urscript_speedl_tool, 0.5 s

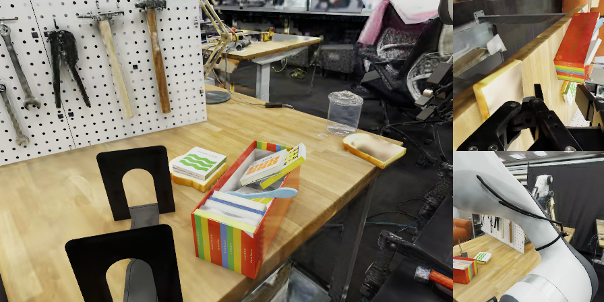R 447 267 651, -77 48 -42, -43 -88 -22, 42. Camera 393, -2 49 87, 100 3 0

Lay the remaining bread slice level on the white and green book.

speedl(in_tool([0.004, -0.052, 0.007, 0.12, -0.13, 0.08]), a=5)
rq_move(134)
